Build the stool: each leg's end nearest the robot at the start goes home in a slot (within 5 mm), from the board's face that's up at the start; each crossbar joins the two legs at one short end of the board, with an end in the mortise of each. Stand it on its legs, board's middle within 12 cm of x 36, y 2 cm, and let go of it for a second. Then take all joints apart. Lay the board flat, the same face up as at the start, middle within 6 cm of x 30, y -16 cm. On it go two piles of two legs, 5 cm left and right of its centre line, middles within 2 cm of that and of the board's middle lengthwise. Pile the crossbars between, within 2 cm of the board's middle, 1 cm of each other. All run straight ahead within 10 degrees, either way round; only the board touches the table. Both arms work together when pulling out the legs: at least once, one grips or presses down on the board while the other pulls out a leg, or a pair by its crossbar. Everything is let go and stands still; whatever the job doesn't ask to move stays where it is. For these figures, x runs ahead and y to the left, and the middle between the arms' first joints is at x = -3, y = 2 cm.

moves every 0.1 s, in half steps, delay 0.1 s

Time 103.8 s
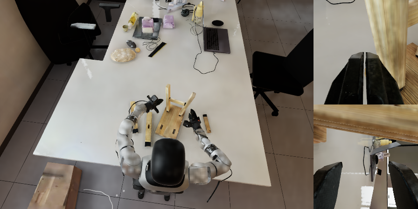C559 R558743386480514597507401515041e583719300 L515738403578526557559501419000e466709334

hold
hold
hold
R518502476497500494505 L481500492500500502540
R535502452497498488505 L462502484500498502540
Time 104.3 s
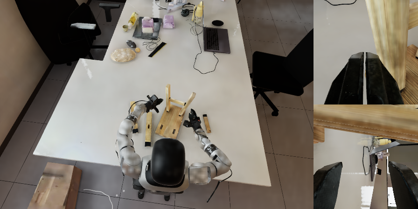C559 R559743385480513597507401515042e583719299 L515737403578526557559500419005e465709334

R526500457497498490500 L476502482498500500540
R519496474496496480500 L485504475496498502529
R516500480491496473500 L487506469494496505516
R528506479488496459500 L476510462493490509506
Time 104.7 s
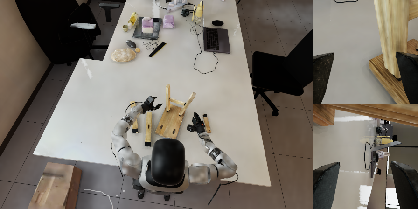C559 R565743378481519596496402519045e588714294 L508737400575528560563501422058e457707331

R520512480486494457500 L489512455493492507500
R522514484483492453500 L493512452491488509500
R525510485483490453500 L493514452491486509500
R524510483483488455500 L497514452489486509500
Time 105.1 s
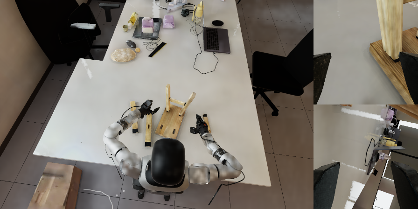C559 R569745375483533593471408527045e591708293 L504739393568534565569501428059e449704327

R526512481483488455500 L493514452489486509500
R524512481484486457500 L491514453489486509500
R522514482482484458500 L493516450487486509500
R526512483482484458500 L491514453489484509500
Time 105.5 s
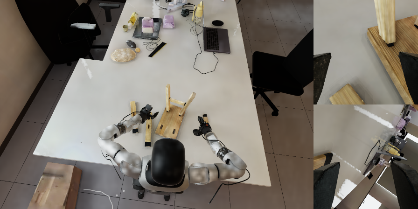C559 R573746372485544589450419531045e592703292 L502741387560541569575501434059e445702324

R524514481480482458500 L493514450487484509500
R530514481480482458500 L491514451487484509500
R532514481480482460500 L489516451487484509500
R534514480480480460500 L487516451489484507500
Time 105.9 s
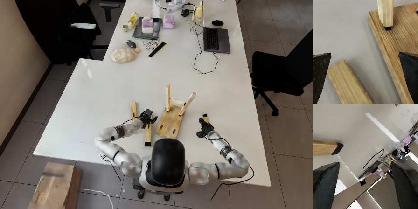C559 R577747369487557581427439532045e593697292 L500743378549549572583500444059e442700321

R534516480480480462500 L487516451489484507500
R534514480480478462500 L489514453487486507500
R536516478478478462500 L491514451487486507500
R538512480478476462500 L487516451487484507500e493510487
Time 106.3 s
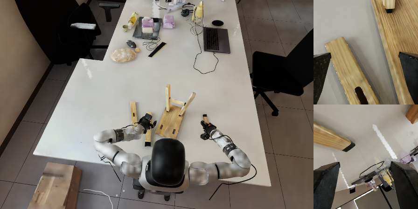C559 R580748367489567574414456526045e593694293 L498744372540555573587500451059e441699320

R540516478476476464500 L487516449487484507500
R542516478476476466500 L489508455488484505500
R542514478476476466500 L492504457488486505500
R532512483484486478500 L495506468492492503500
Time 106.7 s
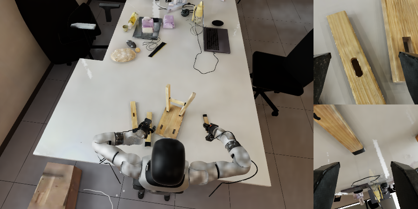C559 R584749364491577563404476515045e593691294 L495747364530563572592500461059e440701318

R528512483486486479500 L495506470492492503500
R527510485486484483500 L491506471492490503500
R527506489486482481500 L493508469492490503500
R525508491491490487500 L498506476494496501500
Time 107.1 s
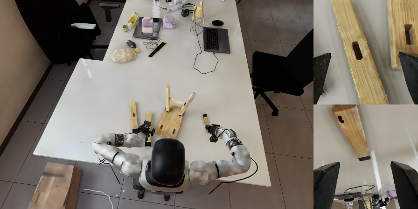C559 R587750362493583556401488505045e592690295 L493748359524567571595500468059e440701318

R519508492493494489500 L498506480496496500500
R519506494493494489500 L500508478494496501500
R521504494491492487500 L498508476494496503500
R521504494491490487500 L500508476494496501500
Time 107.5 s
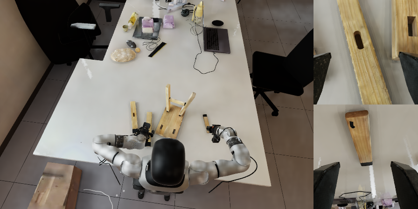C559 R589751360494586551400494498045e592690297 L492749357520569570596501472059e440702318

R523504492491490487500 L499508474492496501500
R519504494493494491500 L500508478494498501500
R516504496497498492500 L502506484
R512502499 L503504490
